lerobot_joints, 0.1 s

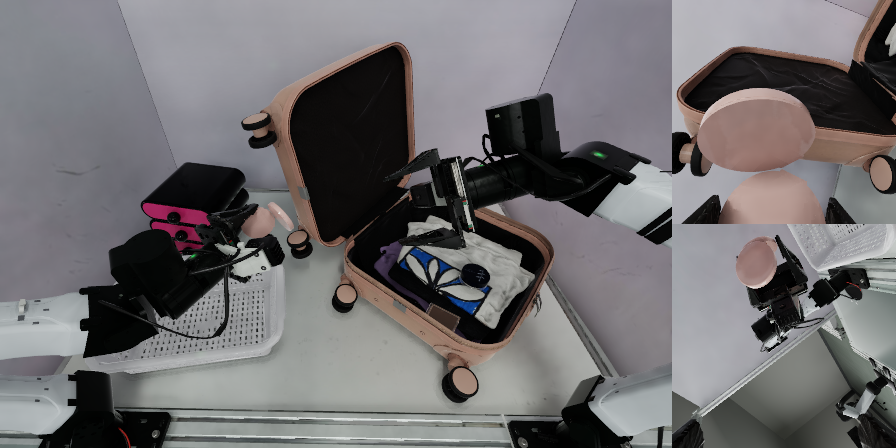R joints 40 77 82 -35 -55 98, 184 -77 387, -14 95 -28, -51 -31 -80, 85. L joints -58 58 28 32 -25 73, 243 147 303, 84 -54 5, -13 -29 -95, 58. Camera -174 15 670, 75 0 -66, 1 -100 2
{"right_j1.pos": 39.8, "right_j2.pos": 77.0, "right_j3.pos": 82.3, "right_j4.pos": -34.9, "right_j5.pos": -54.7, "right_j6.pos": 98.0, "right_grip.pos": 93, "left_j1.pos": -57.7, "left_j2.pos": 58.0, "left_j3.pos": 28.1, "left_j4.pos": 32.3, "left_j5.pos": -25.0, "left_j6.pos": 72.9, "left_grip.pos": 63}

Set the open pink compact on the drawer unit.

{"right_j1.pos": 39.5, "right_j2.pos": 77.3, "right_j3.pos": 79.7, "right_j4.pos": -36.2, "right_j5.pos": -52.3, "right_j6.pos": 97.2, "right_grip.pos": 93, "left_j1.pos": -41.7, "left_j2.pos": 52.8, "left_j3.pos": 27.1, "left_j4.pos": 23.6, "left_j5.pos": -14.9, "left_j6.pos": 55.0, "left_grip.pos": 56}
